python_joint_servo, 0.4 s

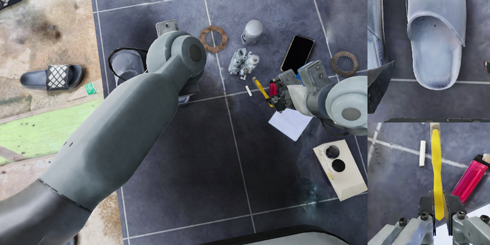R joints -35 53 -38 81 76 -39 30, 437 -163 56, 29 10 -95, 33 -94 0, 11. L joints 18 -65 44 -66 -107 35 -52, 547 128 102, 26 1 -97, 3 -100 0, 99. Camera 323 139 714, 14 -2 -99, -19 -98 -1
right.servo_j([-0.611, 0.919, -0.667, 1.421, 1.334, -0.673, 0.523])
right.gripper.move(0.011)
left.servo_j([0.309, -1.143, 0.760, -1.145, -1.868, 0.606, -0.900])
left.gripper.move(0.099)

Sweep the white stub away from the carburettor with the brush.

right.servo_j([-0.609, 0.938, -0.684, 1.374, 1.312, -0.652, 0.495])
right.gripper.move(0.000)
left.servo_j([0.308, -1.142, 0.761, -1.146, -1.869, 0.605, -0.900])
left.gripper.move(0.100)
